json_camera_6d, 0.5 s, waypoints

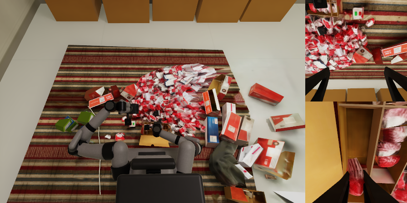R 44 258 1417, 5 49 87, 5 -87 48, 20. L -163 60 1162, -3 16 99, -100 2 -4, 89. Camera 1460, 1 -47 -88
{"right": {"position": [0.044, 0.258, 1.417], "rotation": [-0.998, -0.020, 0.065, 0.049, -0.873, 0.485], "gripper": 0.020}, "left": {"position": [-0.163, 0.060, 1.162], "rotation": [0.025, 0.987, -0.162, -0.999, 0.019, -0.038], "gripper": 0.089}}

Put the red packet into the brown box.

{"right": {"position": [0.041, 0.263, 1.434], "rotation": [-0.998, -0.018, 0.064, 0.046, -0.879, 0.474], "gripper": 0.000}, "left": {"position": [-0.163, 0.060, 1.162], "rotation": [0.025, 0.987, -0.162, -0.999, 0.019, -0.038], "gripper": 0.089}}
